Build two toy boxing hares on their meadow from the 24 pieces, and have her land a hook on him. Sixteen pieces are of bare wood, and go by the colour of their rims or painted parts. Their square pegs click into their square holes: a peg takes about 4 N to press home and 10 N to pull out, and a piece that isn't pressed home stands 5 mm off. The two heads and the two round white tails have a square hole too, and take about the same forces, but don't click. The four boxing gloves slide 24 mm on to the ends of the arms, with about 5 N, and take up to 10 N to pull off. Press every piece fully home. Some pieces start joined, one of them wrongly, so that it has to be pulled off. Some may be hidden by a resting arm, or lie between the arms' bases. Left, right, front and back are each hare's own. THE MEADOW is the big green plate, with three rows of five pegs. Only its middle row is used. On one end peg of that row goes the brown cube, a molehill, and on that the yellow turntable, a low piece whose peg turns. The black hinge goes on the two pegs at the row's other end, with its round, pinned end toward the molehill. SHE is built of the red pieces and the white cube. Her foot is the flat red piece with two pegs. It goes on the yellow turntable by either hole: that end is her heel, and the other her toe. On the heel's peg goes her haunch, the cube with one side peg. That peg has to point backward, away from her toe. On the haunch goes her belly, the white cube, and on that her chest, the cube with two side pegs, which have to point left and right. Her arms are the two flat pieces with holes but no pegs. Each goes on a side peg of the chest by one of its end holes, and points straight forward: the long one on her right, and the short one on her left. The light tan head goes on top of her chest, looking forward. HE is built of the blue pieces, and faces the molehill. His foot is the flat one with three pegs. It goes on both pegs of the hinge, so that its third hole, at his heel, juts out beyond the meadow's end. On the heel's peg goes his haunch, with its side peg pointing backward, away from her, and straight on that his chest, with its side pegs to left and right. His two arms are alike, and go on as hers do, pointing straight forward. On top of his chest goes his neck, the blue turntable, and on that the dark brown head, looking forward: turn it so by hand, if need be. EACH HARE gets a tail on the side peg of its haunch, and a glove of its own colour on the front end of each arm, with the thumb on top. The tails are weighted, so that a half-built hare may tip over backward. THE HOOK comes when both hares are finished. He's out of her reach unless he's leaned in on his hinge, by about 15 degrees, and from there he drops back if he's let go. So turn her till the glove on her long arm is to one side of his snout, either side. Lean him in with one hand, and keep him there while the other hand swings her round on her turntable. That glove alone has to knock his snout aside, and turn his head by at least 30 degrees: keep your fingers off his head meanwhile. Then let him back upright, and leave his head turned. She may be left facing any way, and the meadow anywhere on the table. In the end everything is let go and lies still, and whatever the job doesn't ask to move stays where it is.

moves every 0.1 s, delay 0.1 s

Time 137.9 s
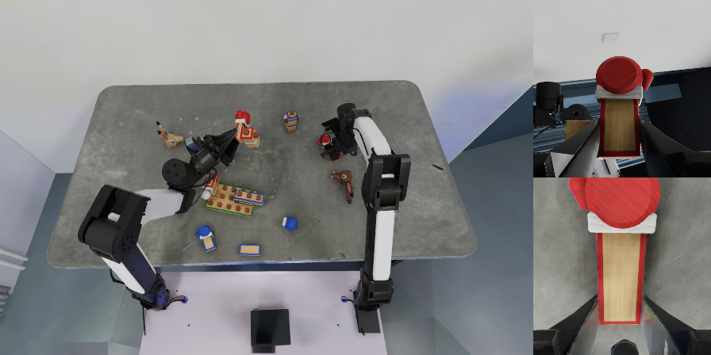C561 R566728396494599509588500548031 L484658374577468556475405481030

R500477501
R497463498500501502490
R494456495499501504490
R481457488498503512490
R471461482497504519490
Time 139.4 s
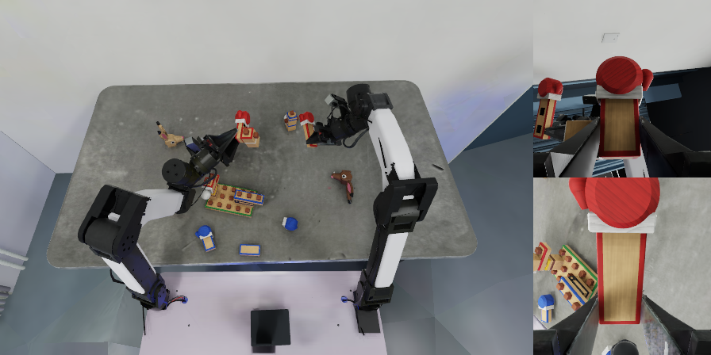C561 R534680380432572510571563530031 L484658374577468556475405481030

R466461487499505523490
R466461488500505523490
R466460488500505523490
R466459488500505523490
R470464488499503520490
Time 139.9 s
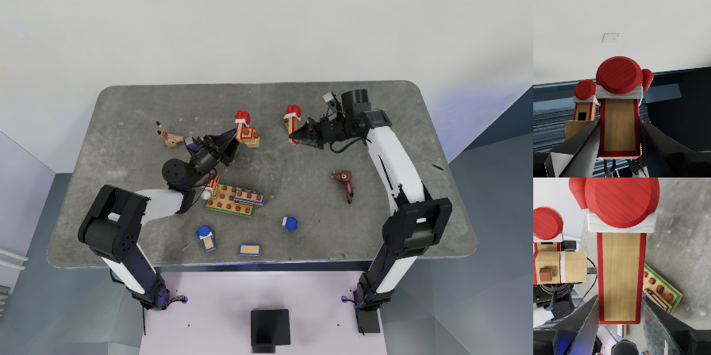C561 R518663372412545516548585522031 L484658374577468556475405481030

R474468488499502518490
R479478491500501513490
R481484494501500509490
R483492499501500505490
R485496501
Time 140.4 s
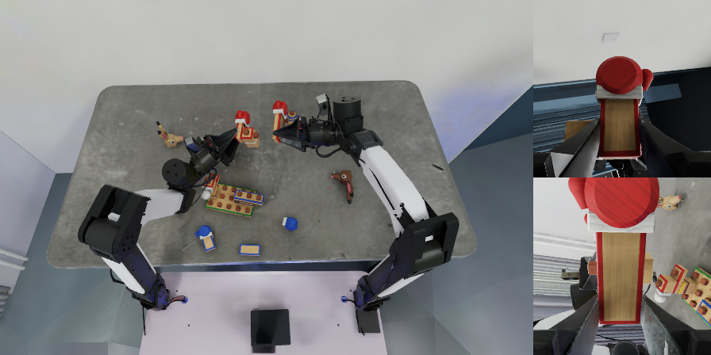C561 R507654367405526517529594518031 L484658374577468556475405481030

R488499504
R491501504
R492501504
R492500504
R495500503
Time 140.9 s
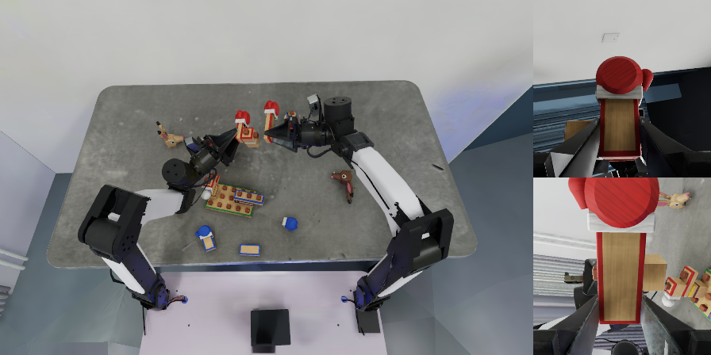C561 R502654367405525516528594518031 L484658374577468556475405481030

R495499503
R494499504
R495499504
R498498503
R499496503503501500490
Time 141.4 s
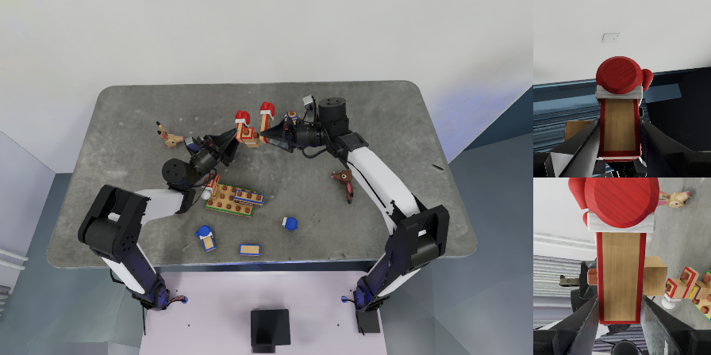C561 R499656368405525516528594517031 L484658374577468556475405481030

R499496502503500500490
R500496502
R500497502
R500498502
R500498501
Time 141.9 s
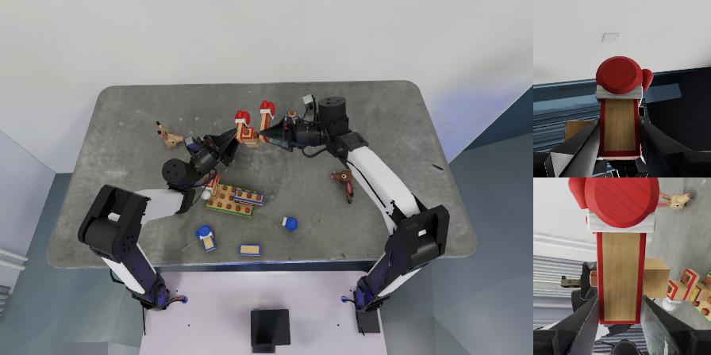C561 R499655368405525517528594518031 L484658374577468556475405481030

hold
hold
hold
R497501501500500501490
R494502501
R494504500499500502490
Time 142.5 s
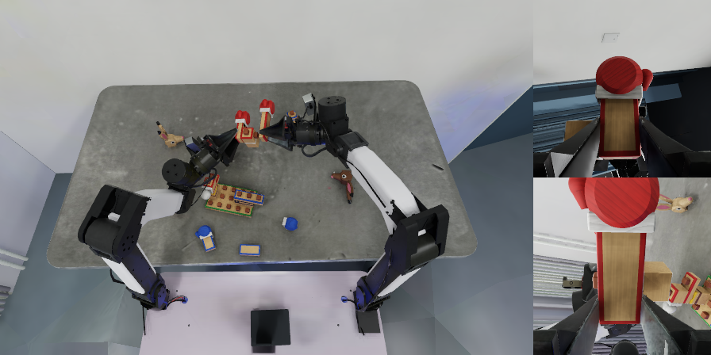C561 R499654368405524517528594520031 L484658374577468556475405481030

R496505499
R497504500
R496503500
R496504500
R495504500
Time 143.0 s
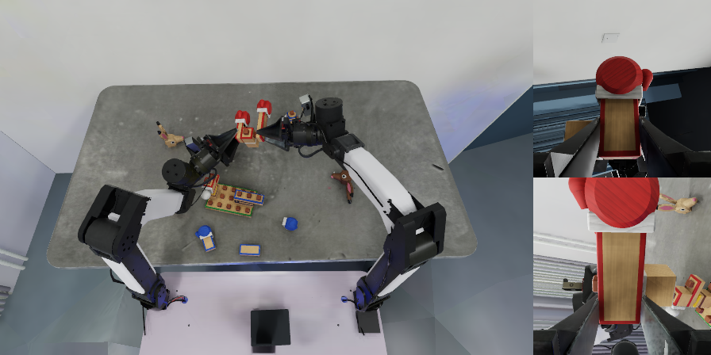C561 R497655369404523517526594520031 L484658374576468556475405481030

R494504500
R495503499 L502500498
R498501500 L502500499
hold
hold
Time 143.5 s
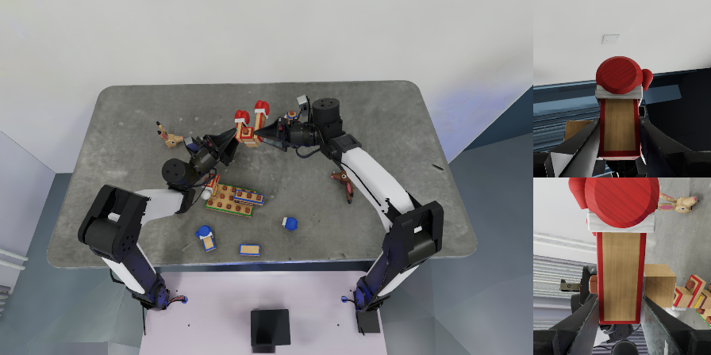C561 R495656369404523517526594520031 L484658374576468556474405481030

R495504498498498499490 L507498495501503500490
R490507497496497499490 L511497491501505500490
R491508496497497499490 L512497490501506501490
R492508495497498499490 L513497489502507501490
R493507495497498499490 L513497488502507501490
R493508495497498499490 L513496488502507501490
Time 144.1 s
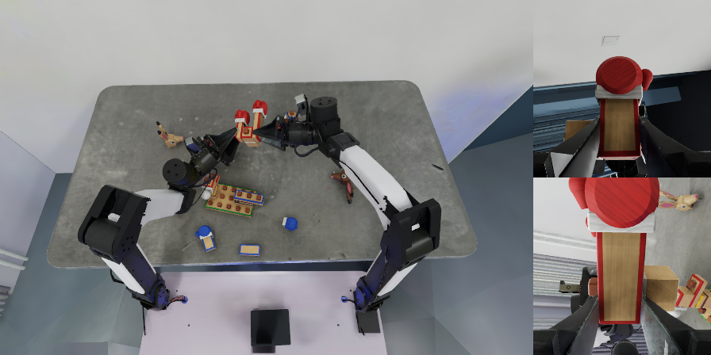C561 R494656369404523516526595519031 L484658374576468557474405481030

R494507495497498499490 L513497489502507501490
R496506496498499499490 L510498491502506501490
R498504497 L508499492502505501490
R500503498499500500490 L506499494501504501490
R501502499 L504499496501503500490
R503500499 L502500497
R503499500499500500490 L500501499501502500490
R503500500
R503499500
R503499500
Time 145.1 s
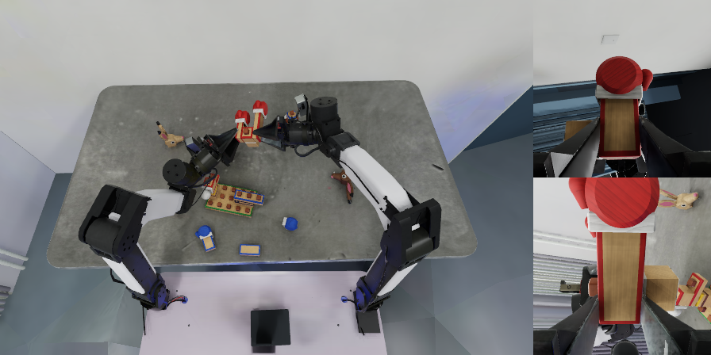C561 R495656369404524515526595519031 L485658374576468556474405481030

R502499500
R502499500
R502499500
R502499500
R502500501
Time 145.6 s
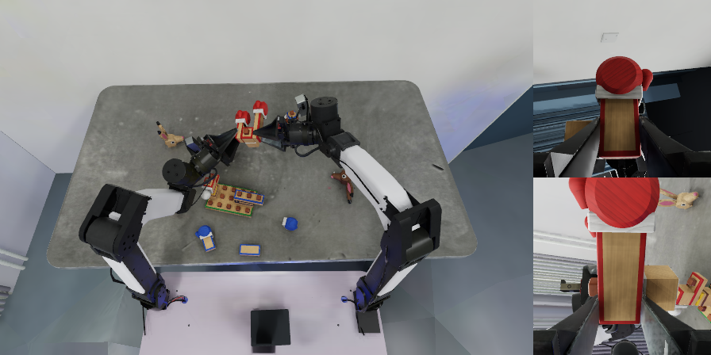C561 R495656369404524515526595518031 L485658374577467555474405481030

R502500501
hold
hold
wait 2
R500500500500500500517
R500500500499500500518
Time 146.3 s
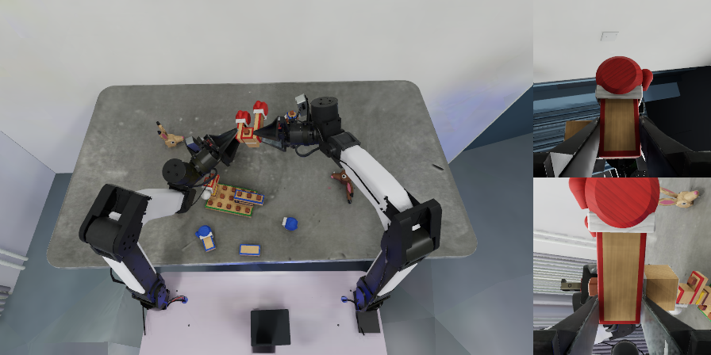C561 R495656369404523514526595518032 L485658374577467555474405481031

R500500500499500500514
R495501496
R502500494
R510498493
R523496492
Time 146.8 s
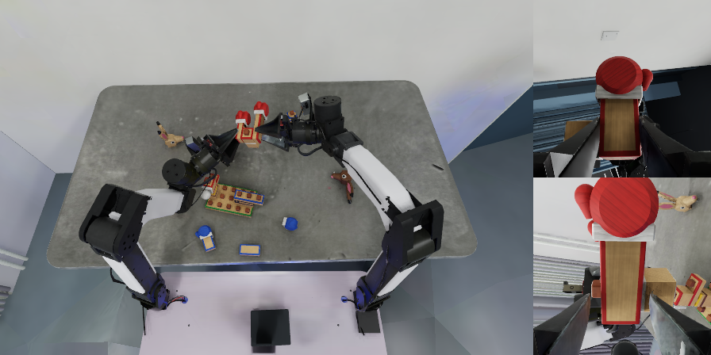C561 R497655369404523516526595518047 L485658374577468555474405481031

R531497491
R534497489498498499500
R520505485492496497492 L492489498
R507514483486494494492 L484479495
R496519483484493493486 L478471491
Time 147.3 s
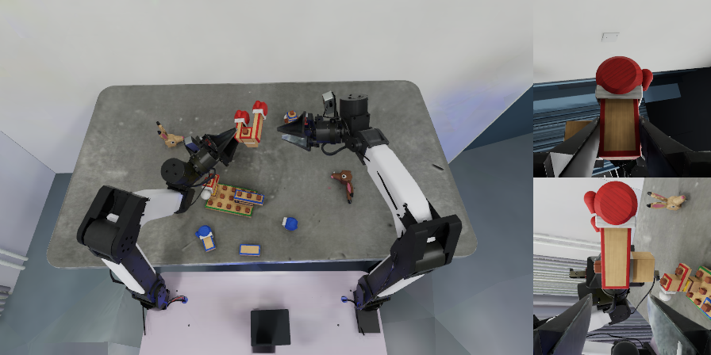C561 R511652367405526515528595515042 L483656374577468555474405481031

R492521484484494493490 L477472490
R490518485485494494494 L480476489499501502490
R488520484484494493489 L482482485500502506490
R487523482482494491490 L483487481501502509490
R487525481480494490486 L486496476504503514490
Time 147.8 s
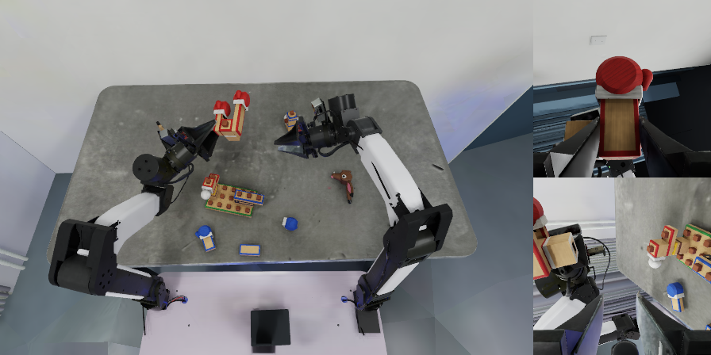C561 R508660361407538500538593496023 L472643368577469555477405479031

R488524481480494490490 L489503473506504517490
R488524480480494490490 L493511471507506519490
R487524480479493490494 L496515471508507519490
R487522480481494491500 L497519473509508519490
R488521479482494491500 L496521475510507520490
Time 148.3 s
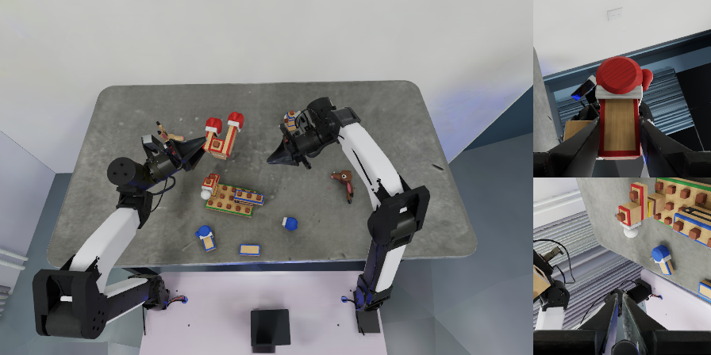C561 R502669355415548480552582474003 L467645355587485547500405470031

R487515481488496494500 L495523478511506520490
R488512483491498496500 L494524480511506520490
R488508486495499498500 L493523481511506520490
R490506488497499498500 L493522479512507520490
R491505489497499499500 L494520475511508519490
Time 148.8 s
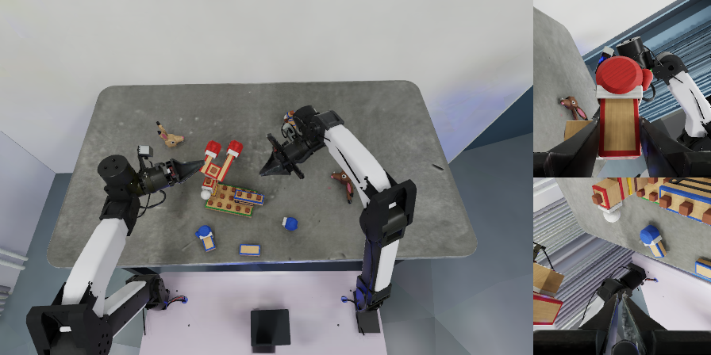C561 R497675349419551471558574467003 L464655346592508539526414456031

R492505489497500499500 L495519471510509518490
R492505489497500499500 L498515467510511516490
R491504490 L501512465509512513490
R492505490497499499500 L505512467508513511490
R492505490497499499500 L508514469508514510490
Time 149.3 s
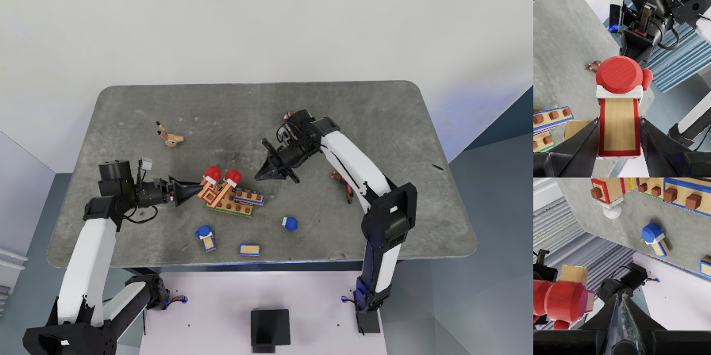C561 R494676347419551471558574467003 L463664334591529529540430441031

R495504492 L513517480506512508490
R497503494 L516520491505510506490
R499503494 L517519502503506503490
R499503494 L518516508502503500490
R499502494 L519510510502500498490
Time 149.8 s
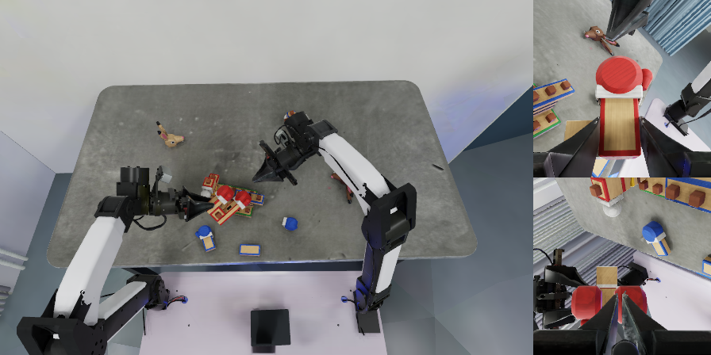C561 R493677345419550471558574467003 L469675329590539517539439431031

R499502496 L518506508502499497490
R499502497 L516503507501499496490
R500501498 L512501505501500497490
L510499503501500497490
L509498500500501497490
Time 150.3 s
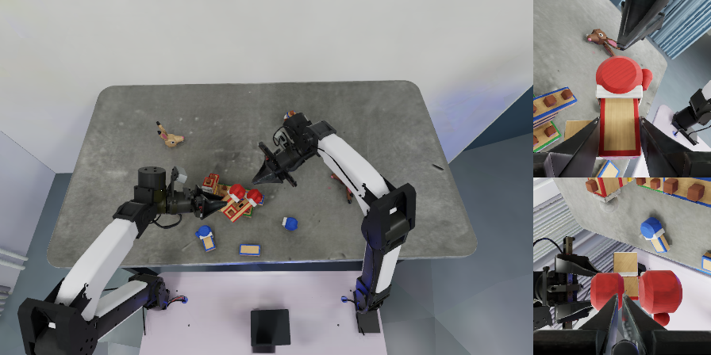C561 R493677344419551469559573466003 L476680332591537519540440431031

L509498500500501496490
L509499500500500496490
L508498500501500497490
L508497500501500497490
L507497500
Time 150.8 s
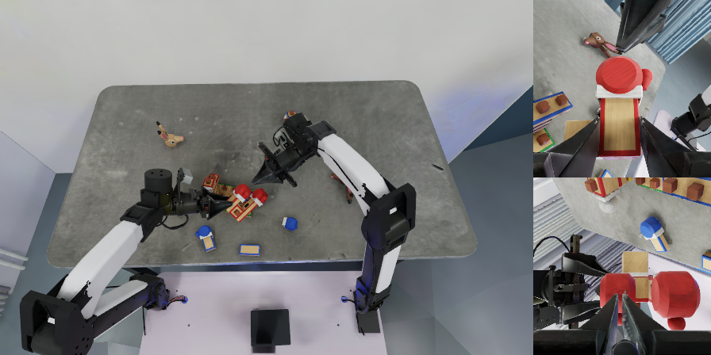C561 R493677344419551469559573465003 L480682333592535520538438431031

L504497500
L502496499
L501497498
L501497498
L501496498
L501496498
L501497498
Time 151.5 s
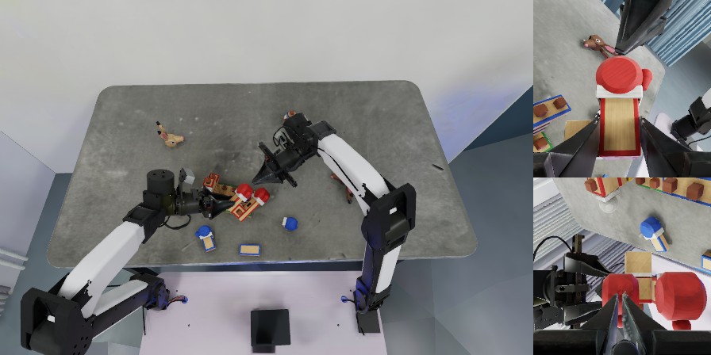C561 R493677344419551469559573465003 L481682333592534521538438431031

L501498499
hold
hold
hold
hold
R498502499500500500496
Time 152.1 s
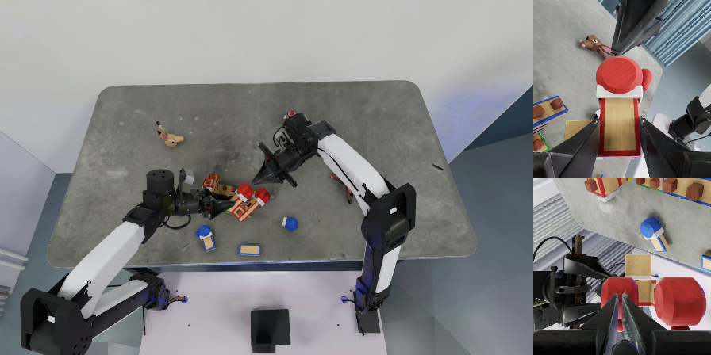C561 R493677344419551469559573465003 L481681332592533520537438431031

R496504498
R495502498
R496500498
R493501493500499500500 L501495503503500499490
R490502488499498500500 L502491506505500499490
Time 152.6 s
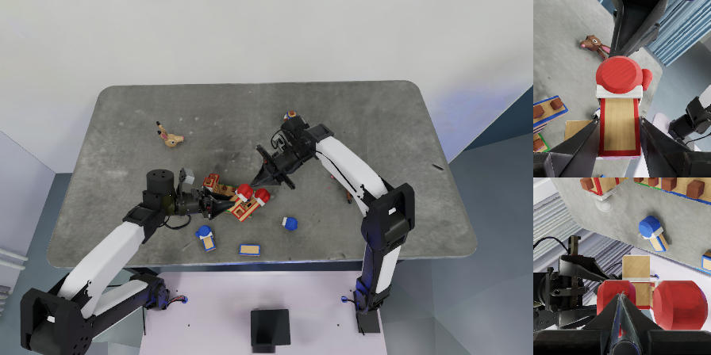C561 R491679343420551468559573465000 L481681332592533520537438431031

R491500490 L502492506504500499490
R493499491 L502491506505500499490
R492498489497498502500 L502489506506499499490
R492497489497497502500 L502489506506499499490
R492497489497497502500 L502489506506500499490
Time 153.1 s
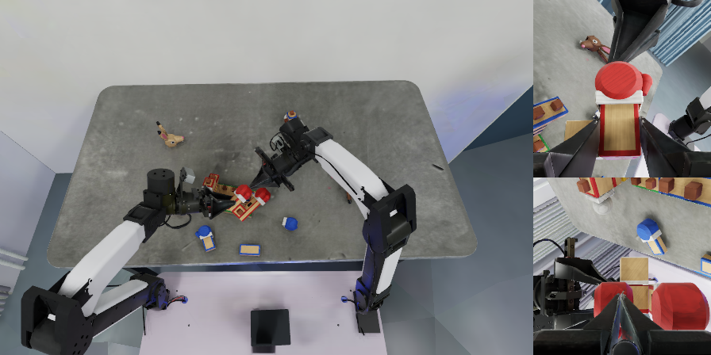C561 R491680342420552470560572465000 L481681333592533520537438431031

R495496492498498502500 L501493503504500499490
R496495496499498502500 L500497501503500499490
R497495498499499502500 L499498500502500500490
R499495499 L500499499
R501495501
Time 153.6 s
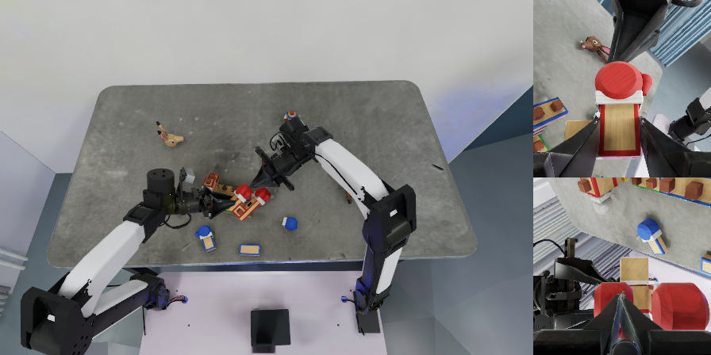C561 R491679342420552470560572465000 L481681333592533520537438431031

R503495502 L499501499500501500490
R504495505501500501500 L499502499
R504496505 L499503499
R502497503 L499502500
R500498502 L499502500
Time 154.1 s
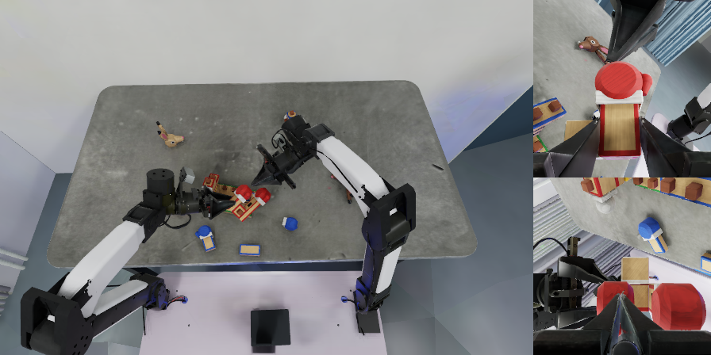C561 R492678343420551469559573466000 L481680333593532519536438430031

R500497502 L499502500
R500498502
R500498501
hold
hold
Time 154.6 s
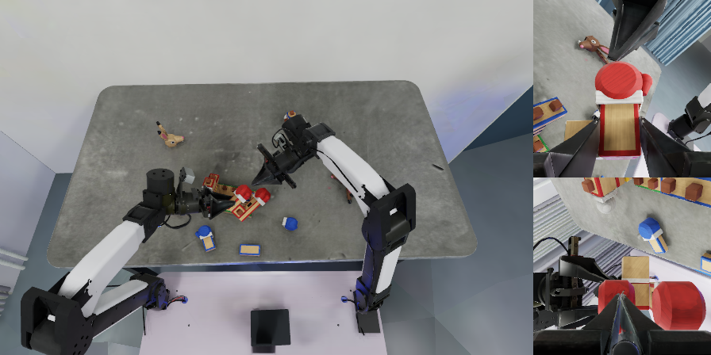C561 R492678344420551470559573466000 L481681333593532519536438430031

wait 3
R501499502500500500514
R503498503500500500505
R503499501
R501501499
R507497501
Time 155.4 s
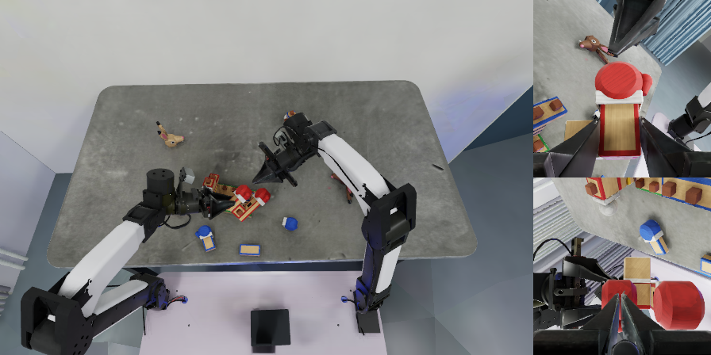C561 R493677345419551470559573466001 L481681333593533519536438430031

R513492504499499500505
R520488506499499500505
R523487505499499500505
R525488506499499500505 L493498507495496496490
R525488506500499500505 L486497515490492491490
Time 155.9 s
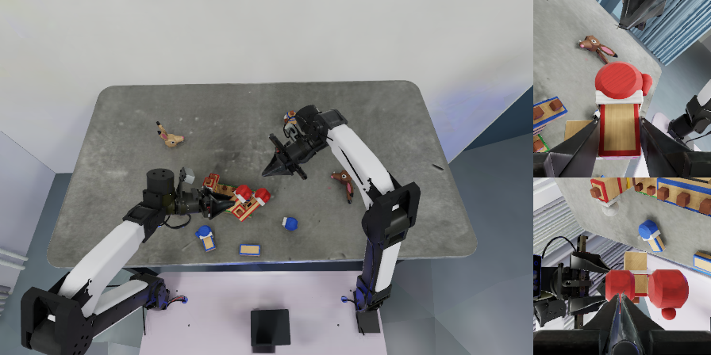C561 R500672349419551471559573466001 L481681333593532520536437431031

R520499511505499497500 L483495520487491488490
R516509516511500495500 L482492520487491487490
R512518520515501493506 L482491519487491487490
R510521523516501492506 L482492519486491487490
R508520525517502492506 L481493520486491487490
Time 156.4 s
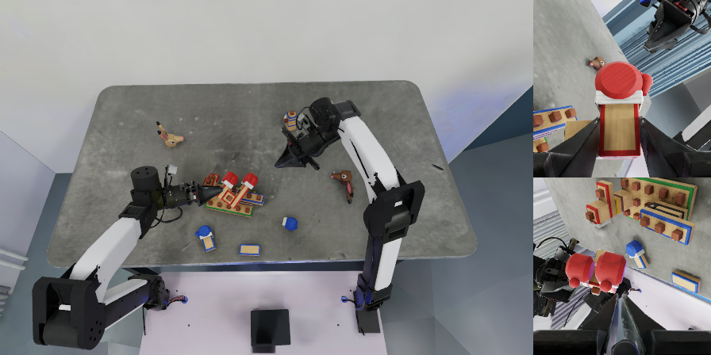C561 R509674356422559479563574476003 L471680342593521529533419452031

R508519526518503493505 L481493520486491487490
R508518527518503493507 L481492519487491487490
R507517528518503493505 L481492519487491487490
R507518528517503493507 L480492520486491487490
R507517528517503493505 L480493520486491487490
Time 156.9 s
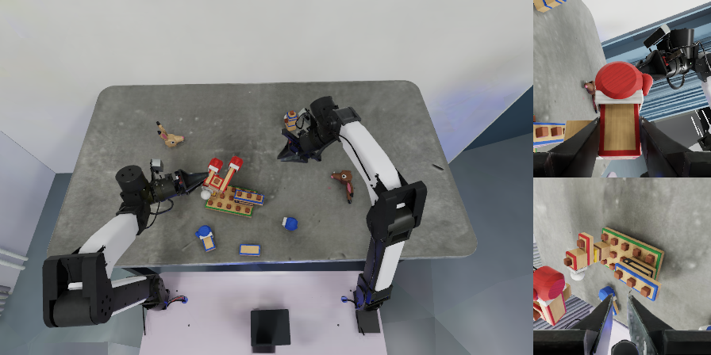C561 R512683368429570499570571493012 L462677352591509540520405476030

R508517528518503493507 L481494519487491488490
R508516528519503493505 L482494518488491488490
R508516529519503493507 L485498515490492490490
R508515530519503493505 L487501514491493491490
R508515530519503493507 L491505510494495494490
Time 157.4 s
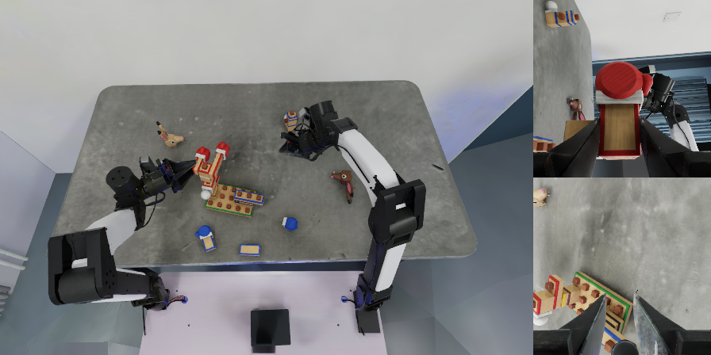C561 R515691380437574522577563508022 L453676360587502550505400496030

R507514529519504493506 L494507506497496497490
R507514530518504493508 L497508503
R507513530518503493505 L498508503
R506515529519503493507 L498508503
R506517528518503493506 L498508502
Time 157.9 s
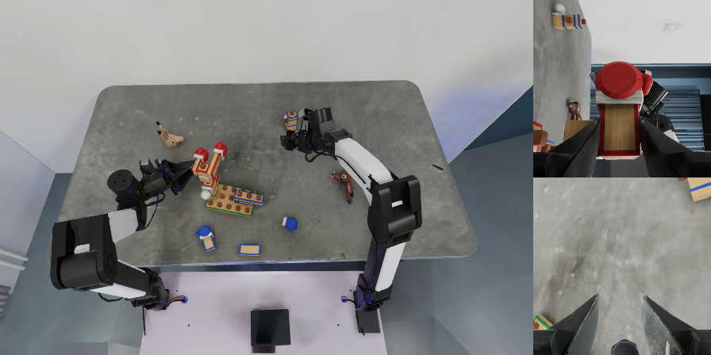C561 R518699392446571545584551520034 L452680361586501551501400501030

R506515529519503493508 L498508502
R506514529519503492506 L499507503
R506513529519503492508 L499504503
R506513528519503493506 L499501502
R506513528519503493508 L499500502
